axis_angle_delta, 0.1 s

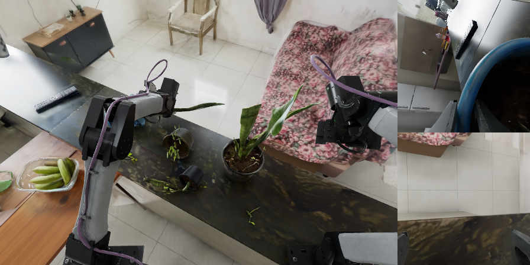R 288 -398 200, 23 -53 -82, -42 -81 41, 89. L 530 312 128, 40 89 -21, 25 -33 -91, 14. Camera -42 41 692, 59 0 -80, -1 -100 0

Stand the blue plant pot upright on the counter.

right position: 0.0 0.0 0.0; rotation: 0.01 -1.00 -0.01 0.1; gripper: 9.0
left position: -0.1 0.5 1.8; rotation: -0.89 -0.46 0.04 3.5; gripper: 0.0
